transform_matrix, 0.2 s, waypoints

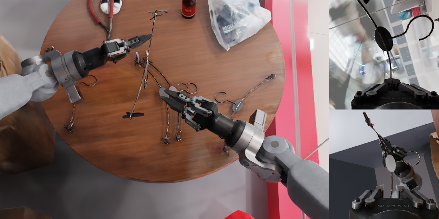R 475 38 244, 31 93 19, -20 26 -94, 24. L 620 107 259, 47 -87 16, 33 1 -94, 2. Camera 100 -13 1036, 39 6 -92, 15 -99 0
right matrix: 0.927 -0.204 0.314 0.475 -0.258 0.261 0.930 0.038 -0.271 -0.944 0.189 0.244; gripper: 0.024
left matrix: -0.821 0.330 0.466 0.620 -0.491 0.008 -0.871 0.107 -0.291 -0.944 0.155 0.259; gripper: 0.002

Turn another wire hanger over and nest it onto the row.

right matrix: 0.927 -0.205 0.314 0.475 -0.258 0.259 0.931 0.039 -0.272 -0.944 0.188 0.243; gripper: 0.025
left matrix: -0.818 0.336 0.467 0.623 -0.496 0.002 -0.868 0.108 -0.292 -0.942 0.165 0.261; gripper: 0.000
